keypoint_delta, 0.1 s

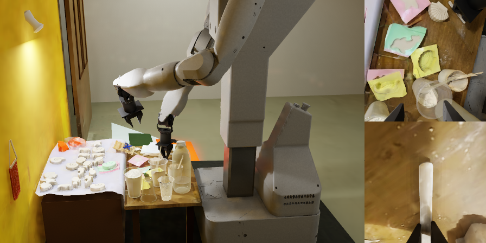R -86 926 1985, 0 100 0, -43 0 -91, 8. L -210 651 1760, 17 90 39, 89 -31 33, 34. Base. Camera 940, 0 34 94, 100 0 0

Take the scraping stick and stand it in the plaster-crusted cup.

R501482490499500495503500503 L500500500504499502496501499 B500500500
